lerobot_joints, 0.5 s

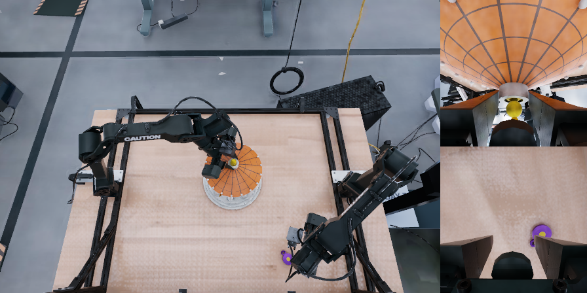R joints 46 95 64 -58 0 67, -205 -263 88, 0 0 -100, -93 36 0, 53. L joints 14 106 90 -39 22 29, 47 -18 202, -23 -60 -76, 93 -36 0, 36. Camera -265 1 1040, 41 3 -91, 1 -100 -2
{"right_j1.pos": 45.5, "right_j2.pos": 95.5, "right_j3.pos": 64.1, "right_j4.pos": -58.5, "right_j5.pos": -0.3, "right_j6.pos": 67.5, "right_grip.pos": 67, "left_j1.pos": 13.8, "left_j2.pos": 105.7, "left_j3.pos": 90.3, "left_j4.pos": -39.1, "left_j5.pos": 21.8, "left_j6.pos": 28.6, "left_grip.pos": 44}

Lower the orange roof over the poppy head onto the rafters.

{"right_j1.pos": 45.6, "right_j2.pos": 98.0, "right_j3.pos": 65.5, "right_j4.pos": -57.3, "right_j5.pos": -0.3, "right_j6.pos": 66.2, "right_grip.pos": 67, "left_j1.pos": 14.0, "left_j2.pos": 105.4, "left_j3.pos": 89.3, "left_j4.pos": -38.1, "left_j5.pos": 22.2, "left_j6.pos": 28.9, "left_grip.pos": 58}
